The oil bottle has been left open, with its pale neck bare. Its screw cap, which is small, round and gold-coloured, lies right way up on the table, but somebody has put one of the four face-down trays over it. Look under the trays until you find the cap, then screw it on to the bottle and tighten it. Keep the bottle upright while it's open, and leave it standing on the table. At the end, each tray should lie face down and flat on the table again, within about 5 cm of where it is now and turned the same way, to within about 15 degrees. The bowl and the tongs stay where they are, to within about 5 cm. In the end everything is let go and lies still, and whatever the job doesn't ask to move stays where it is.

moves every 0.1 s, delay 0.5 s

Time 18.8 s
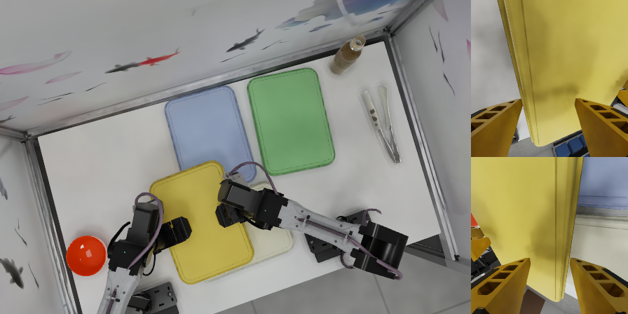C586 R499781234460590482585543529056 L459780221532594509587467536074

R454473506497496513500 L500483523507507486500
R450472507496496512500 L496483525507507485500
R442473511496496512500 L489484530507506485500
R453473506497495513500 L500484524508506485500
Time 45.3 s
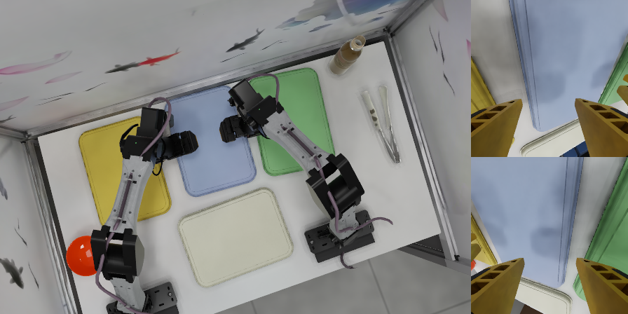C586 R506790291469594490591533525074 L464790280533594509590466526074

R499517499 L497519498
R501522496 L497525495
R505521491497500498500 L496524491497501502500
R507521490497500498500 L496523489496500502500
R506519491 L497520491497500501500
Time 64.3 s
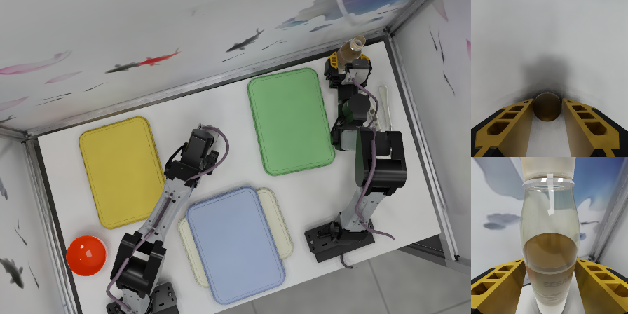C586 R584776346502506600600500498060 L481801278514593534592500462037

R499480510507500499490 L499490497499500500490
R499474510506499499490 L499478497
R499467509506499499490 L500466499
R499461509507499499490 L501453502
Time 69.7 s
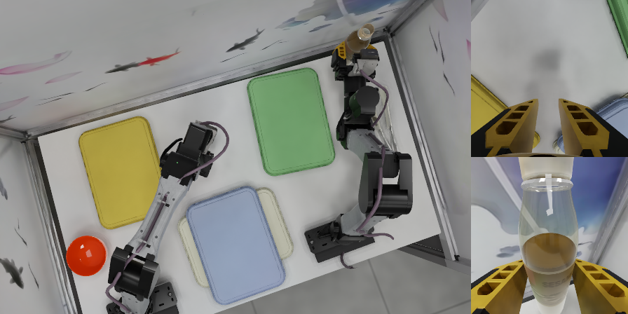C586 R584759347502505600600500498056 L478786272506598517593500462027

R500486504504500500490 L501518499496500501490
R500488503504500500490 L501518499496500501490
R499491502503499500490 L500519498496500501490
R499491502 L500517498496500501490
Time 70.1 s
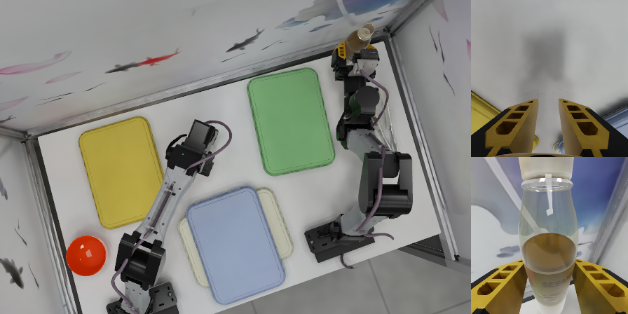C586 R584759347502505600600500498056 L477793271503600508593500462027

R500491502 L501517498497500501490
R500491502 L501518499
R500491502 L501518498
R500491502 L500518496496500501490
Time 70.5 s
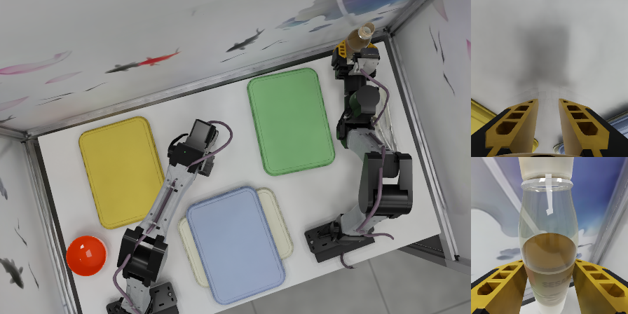C586 R584758348502504600600500498056 L477796270502600505593500462027

R500491502 L499519495496500501490
R500491502 L499518495496500501490
R500492502 L499517494496500501490
R500493501 L498517493495500501490
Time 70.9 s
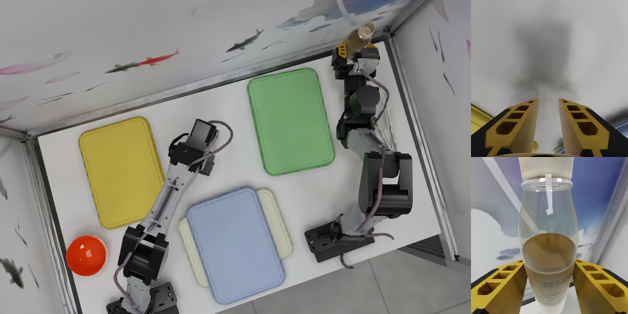C586 R584758348502504600600500498056 L477797271502600505593500462027

R500496500 L499517493495500501490
R500497500 L499517493495500501490
R500498500 L498517494496500501490
R500497500 L498516493496500501490
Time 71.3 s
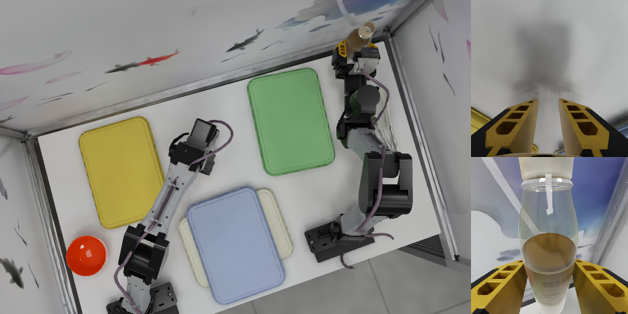C586 R584757348502503600600500498056 L477798272502600506593500462027

R500497500 L498516493495500501490
R500497500 L498517492495500502490
R500497500 L498516492495500502490
R500497500 L498516492495500502490
R500497500 L498516492495500502490
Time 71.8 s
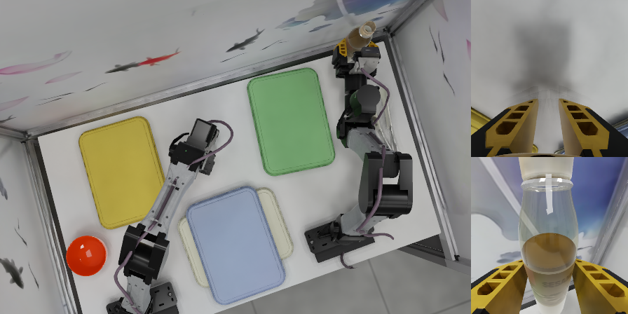C586 R584757349502502600600500498056 L478798272502600506593500462027

R500498500 L498516492495500502490
L498516493495500502490
L498514493496500501490
L499508495
L499505495
L500504496
L500504496
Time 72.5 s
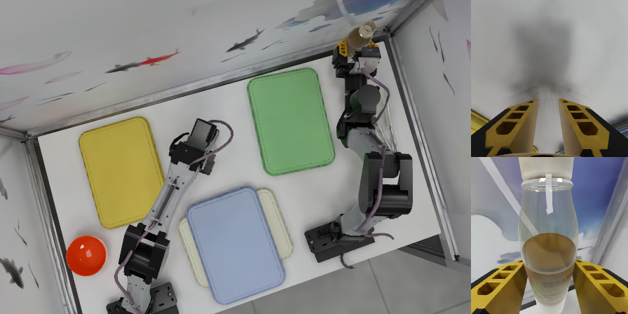C586 R584756349502502600600500498056 L477799272502600505593500462027

L500503497
L500503497
L500503497
L500503497
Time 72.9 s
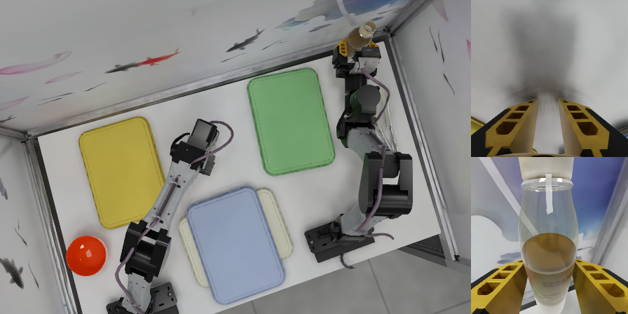C586 R584756349502501600600500498056 L477801271501600503593500462027

L500503497
L500503497
L500503497498500500532
L500503498499500500532
L500502499499500500524
L500502499
L500502499
L500502500
hold
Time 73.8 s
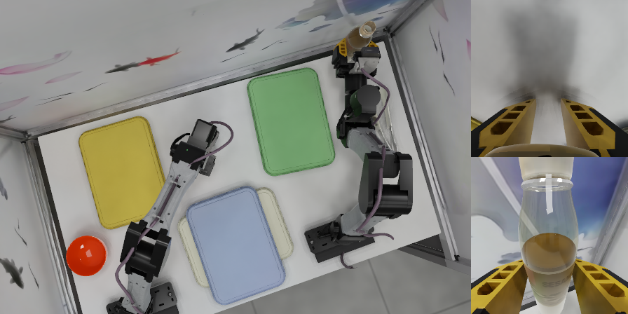C586 R584756349502501600600500498056 L477801270501600503593500462046

hold
hold
hold
hold
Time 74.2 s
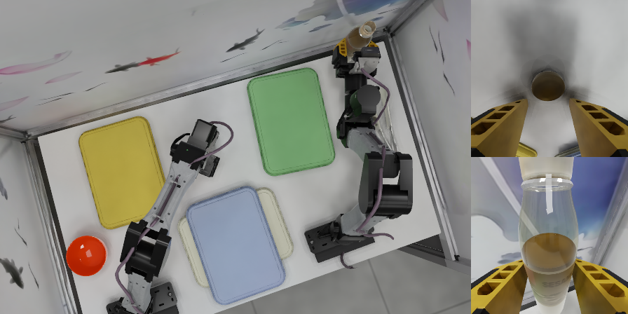C586 R584756349502501600600500498056 L477801270501600503593500462058

hold
hold
L502496504506500498500
L503490509511500496500
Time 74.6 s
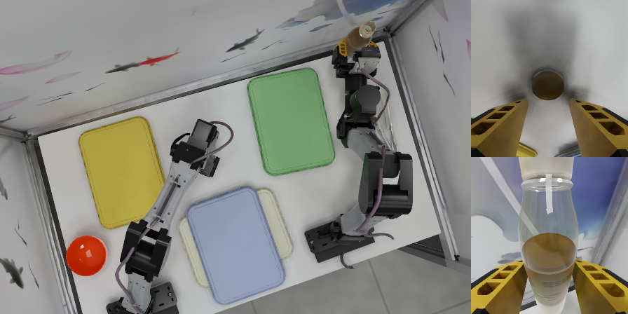C586 R584756349502501600600500498056 L477801270501600503593500462058

L504490511517500494500
L505490513519500492500
L504493511518500492500
L502495508516500493500
L500495504511499496500
L498499499505499498500
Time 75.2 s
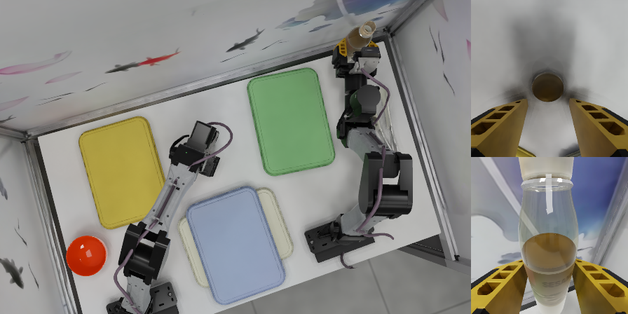C586 R584756349502501600600500498056 L478801272504599509593500462058

L498502497
L497504496500499500500
L497505496
L497506496
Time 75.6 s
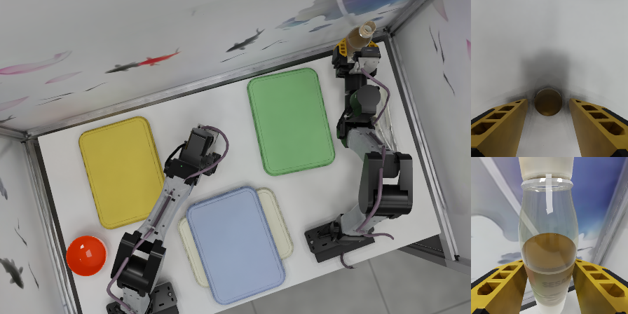C586 R584756349502501600600500498056 L479801277512595529593500462058

L497507495
L497507495
L497507495
L497507495
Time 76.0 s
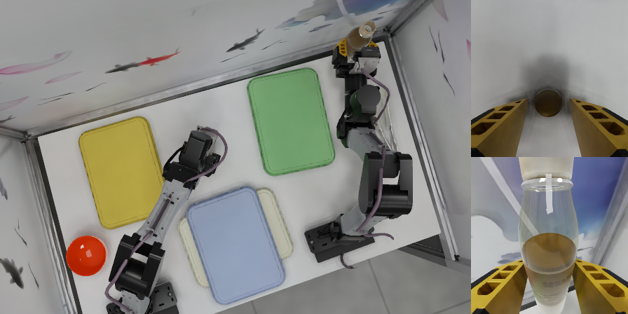C586 R584756349502501600600500498056 L480801277513593533593500462058

L497507495
L497507495
L497507495
L497507495
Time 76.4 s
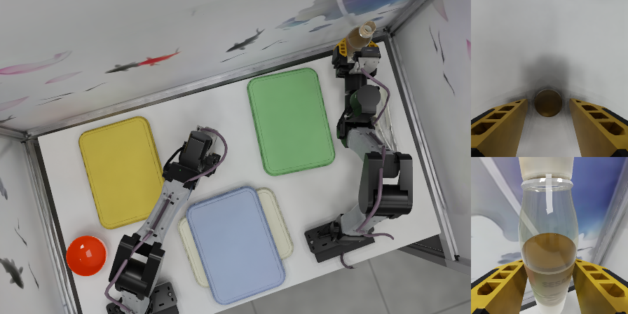C586 R584756349502501600600500498056 L480801277513593533593500462058

L497507495
L497507495498499501495
L497507495498500501495
L497507495498499501494
L497507495498499501494
L497507495498499501494
L497507495498499501494
L497507495498499501494
L497507495498500501494
L497507495498500501494
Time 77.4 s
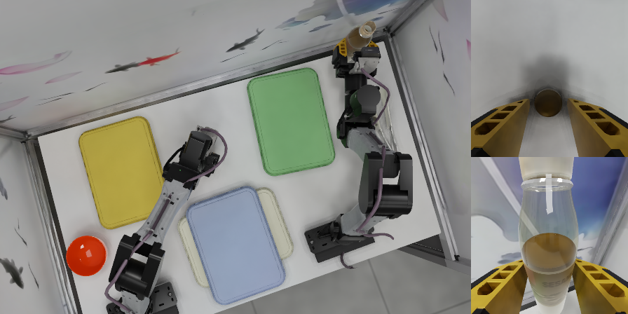C586 R584756349502501600600500498056 L480801277513593533593500462051

L497507495498500501494
L497507495498500501494
L497507495498500501494
L497507495498499501494
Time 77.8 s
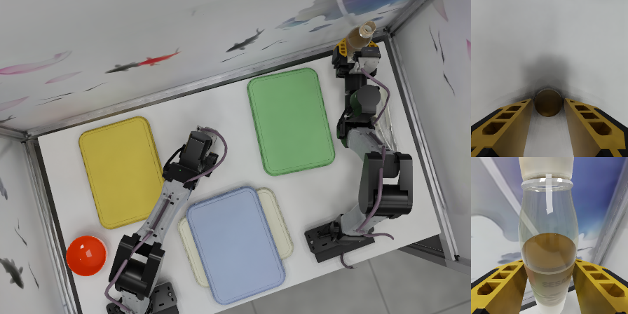C586 R584756349502501600600500498056 L480801277513593533593500462042

L497507495498499501495
L497507495498500501507
L498498497499500500500
L499490499
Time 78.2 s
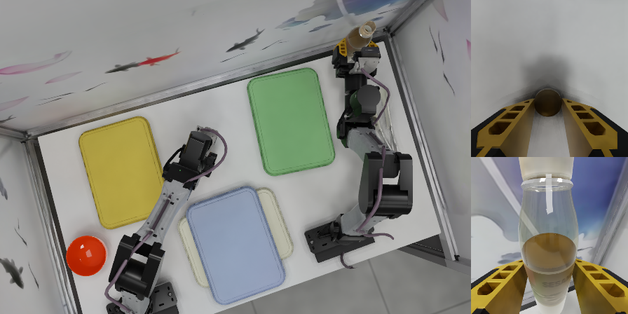C586 R584756349502501600600500498056 L480801277513593533593500462036

L499478499
L500466502
L501453506504499499500
L504441512507500497500
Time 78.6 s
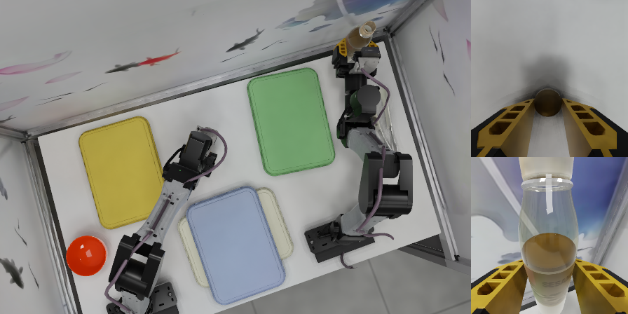C586 R584756349502501600600500498056 L480801277513593533593500462036

L506431517510500496500
L507425520512500495500
L506428519512500495500
L505433516511500496500
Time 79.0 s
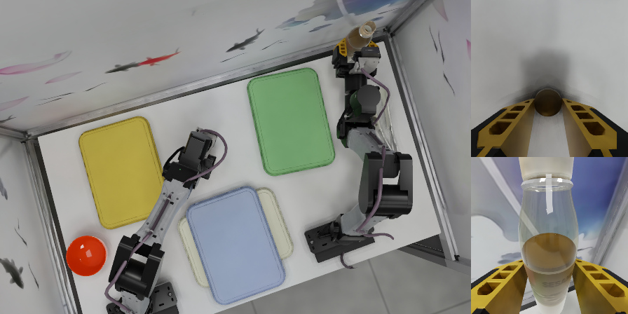C586 R584756349502501600600500498056 L478801273511596526593500462036

L504447514510500496500
L504457513510500496500
L503464511509500496500
L503466510508500497500
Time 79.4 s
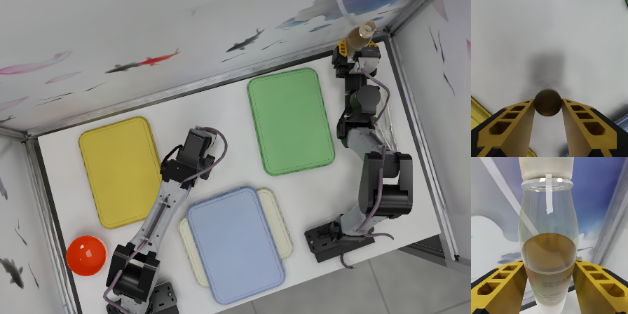C586 R584756349502501600600500498056 L478790273510596525593500462036

L503466510509500497500
L503466511509500497500
L503466511509500496500
L503466511509500496500
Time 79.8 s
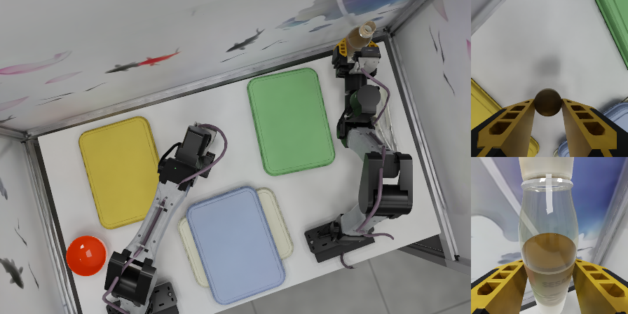C586 R584756349502501600600500498056 L479784274511596526593500462036

L504466511509500496500
L503466511509500497500
L503466512509500497500
L503466512509500496500
L504466511509500496500
L503467511509500496500
L503467511509500497500
L503467511509500497500
L503467511509500497500
L503467511509500496500
L504467511509500496500
L503470510508500497500
L503474509507500497500
L502476508506500498500
L502477508506500498500
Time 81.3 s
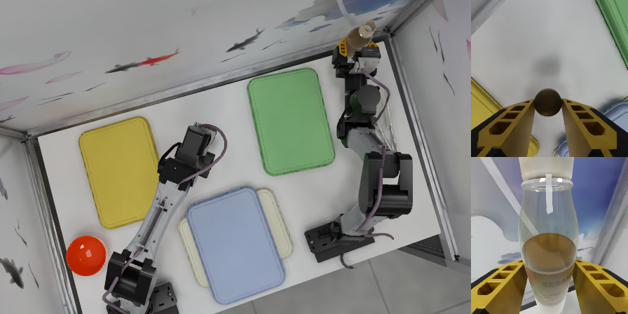C586 R584756349502501600600500498056 L479783274511596526593500462036

L502477508506500498500
L502479507506500498500
L502479506506500498500
R487495496500497500490 L491473498506497498500
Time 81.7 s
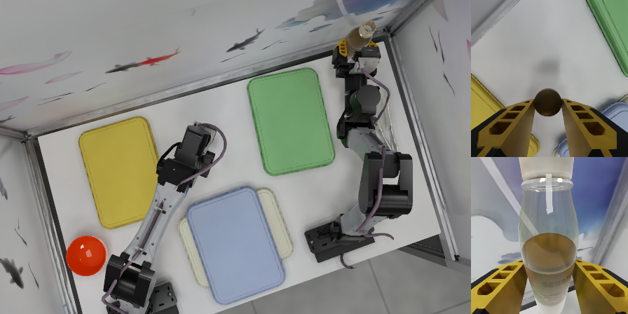C586 R584756349502501600600500498056 L479781275511595528593500462036

R473491492500494500490 L481468489506495498500
R460490487500491500490 L471465481505492498500
R451495484499489500490 L468468477504491498500
R451505482497489499490 L467474474503490499500
R465515485495492499490 L475482479501492500500
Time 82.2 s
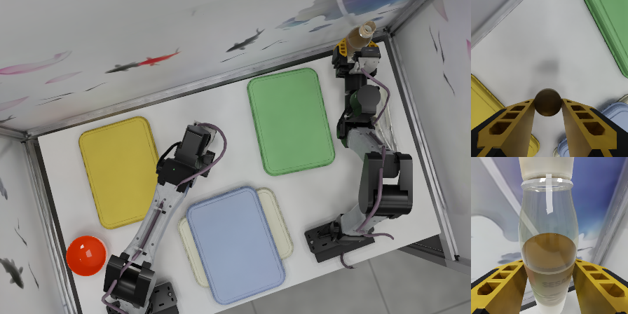C586 R584756349502501600600500498056 L479780275512595529593500462036

R467521484493492499490 L475483479501492500500
R465520482494492499490 L472482478501492500500
R458518480495490499490 L467480473501490500500
R465515483496492499490 L475480480503492500500
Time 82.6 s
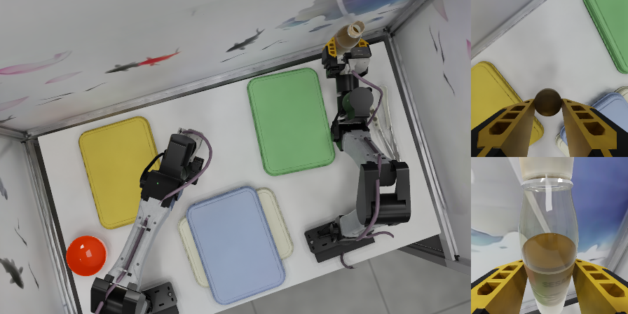C586 R572747346493496600600500507056 L471772270511594533595500468036

R466514481496492499490 L475481479503492500500
R466514479496492499490 L473483476501492500500
R461514476496490499490 L467483472500491500500
R468514480496492499490 L475484480502493500500
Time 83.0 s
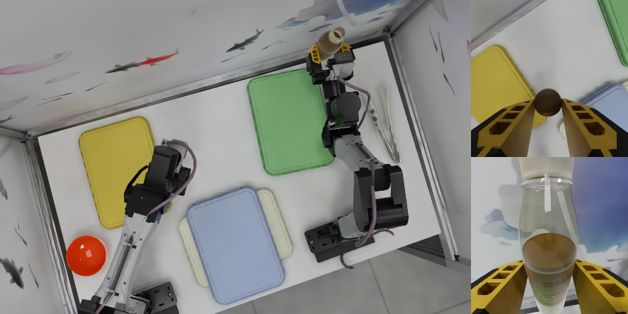C586 R561748343484497599599500516056 L462767262509594533597500475036

R470515479496492498490 L476484480502493500500
R468515477496491498490 L474485476501492500500
R461516474496490498490 L469484472501491500500
R468516478496491498490 L477485479502494500500
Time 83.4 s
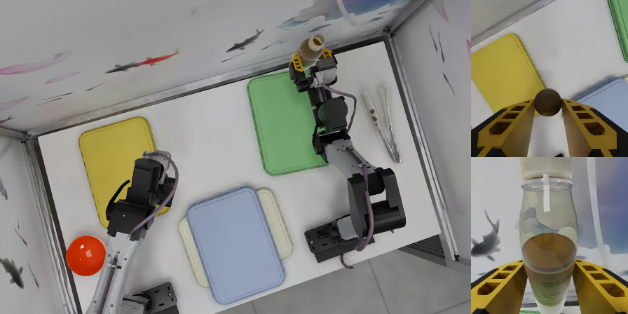C586 R549749338474498596596500526056 L453762255506594534599500483036

R470517478496492498490 L477486479501494500500
R470516476497492498490 L475487476500495500500
R464515473497490498490 L471485473501494500500
R471515477497492498490 L479486479502496500500
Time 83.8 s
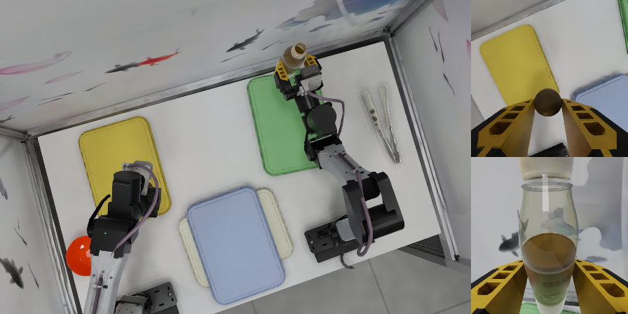C586 R538748333464498593593500536056 L444757248503594535600500492036

R473515476497492498490 L481487479501497500500
R473515473497492497490 L479488477500496500500
R467516468496490497490 L474484475501495500500
R473515473497492497490 L481483482503497499500
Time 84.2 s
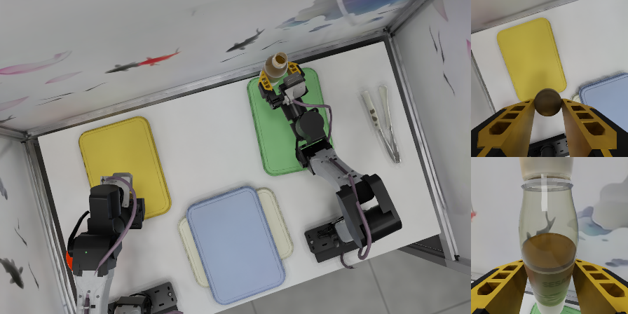C586 R528748328456498590590500544056 L436753242500594535600500500036

R475516474496492497490 L481481483504498499500
R474518473496492497490 L479478482504497499500
R469518468496490497490 L475474479505496500500
R475518473496492496490 L482475486506499501500
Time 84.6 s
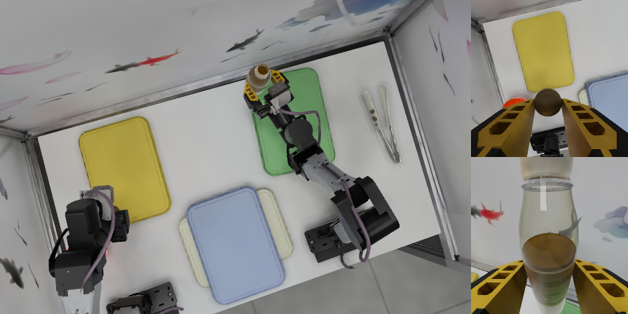C586 R517748321447497585585500553056 L427749234496594533600501509036

R477518472496492496490 L493482495506502501500
R476518471497492496490 L500488501505504500500
R471518466497490496490 L502490502504503500500
R477518471497492496490 L502490502504502500500
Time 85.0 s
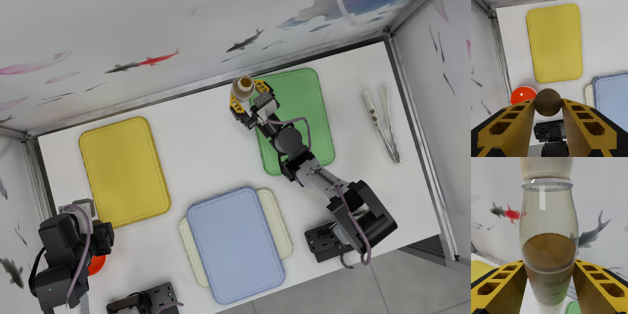C586 R505747313437497578578500563056 L417746225494595530598501519036

R479517472497492496490 L503490502504502500500
R478518470497492496490 L503490502504502500500
R473518465497490496490 L502490502504502500500
R478517471497492496490 L502490502504501500500
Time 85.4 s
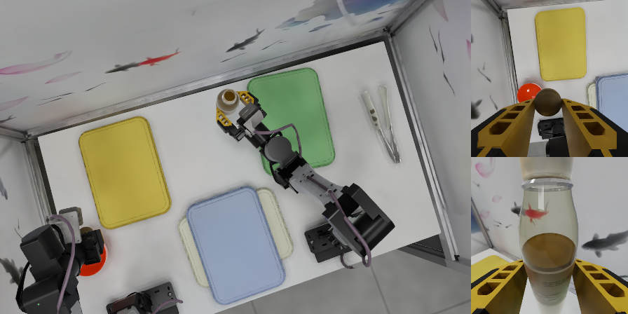C586 R496748304430497571571500570056 L413742222492594532598501520036

R479517472498492496490 L502490502504501500500
R477517471498492496490 L502490502504501500500
R472517465498490496490 L502490502504501500500
R476517472498492496490 L502490502504501500500
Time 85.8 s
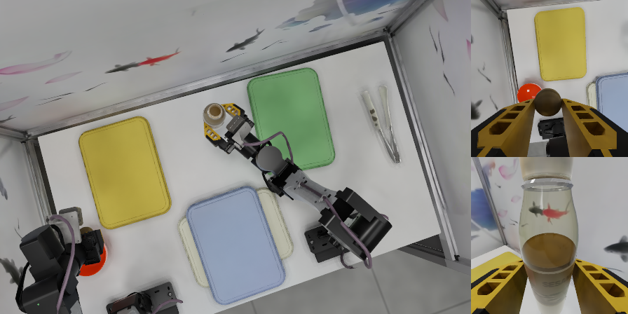C586 R488748295423497564564500577056 L413742222493594532598501520036

R477517473498492496490 L502490502504501500500
R476517472498492496490 L502492502503501500500
R471517465498490496490 L502495501
R475517472498492496490 L501498500
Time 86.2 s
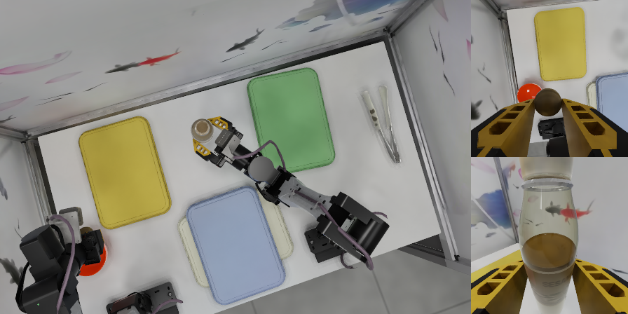C586 R480748285417497555555500583056 L413742222493594532598501520036

R475519472498492495490
R475520471498492495490
R471521465498491494490
R476521471498492495490
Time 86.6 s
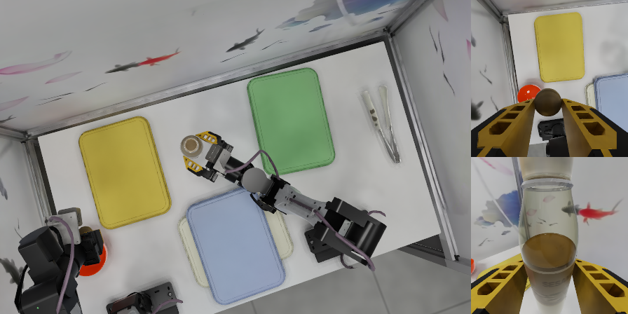C586 R475748277412497548548500588056 L414741222493594535598500519036

R477521471499493495490
R476521470499492495490
R473521463499491495490
R478519469499493495490
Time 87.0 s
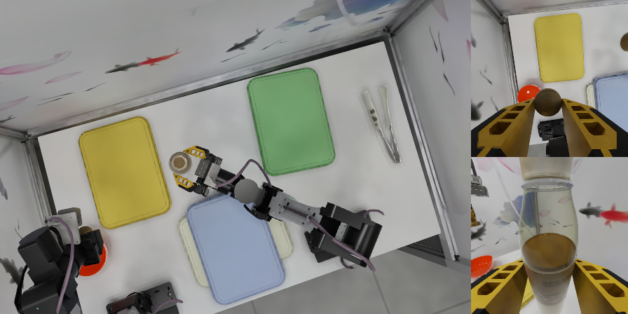C586 R467746265407496538538500593056 L414740222493593535598500519036

R480522469499493495490
R480524467499493495490
R478526461499491495490
R481524467500493495490
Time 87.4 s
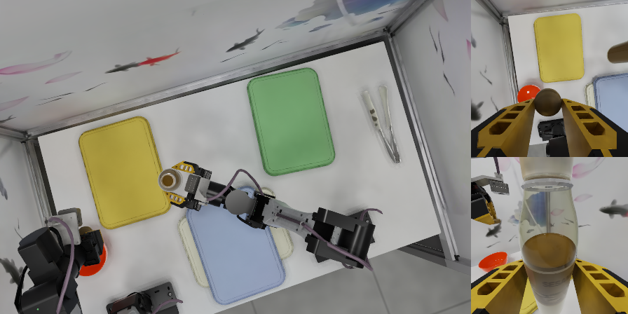C586 R462747256405497530530500595056 L414740222493593535598500519036

R482522468500493496490
R481520467500493496490
R479521460500491496490
R482521466500493496490
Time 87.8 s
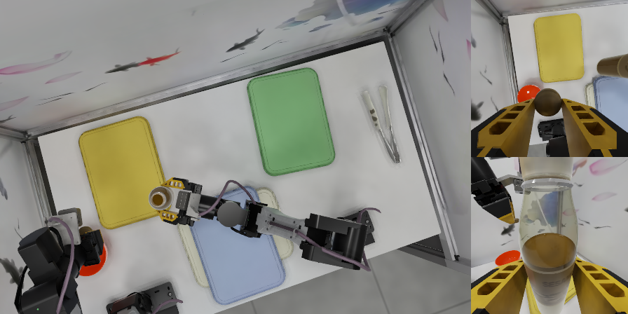C586 R455748243402497519519500598056 L414740222493593535598500519036

R484531469500493495490
R484540471500494494490
R485543472500494494490
R489552478500496492490
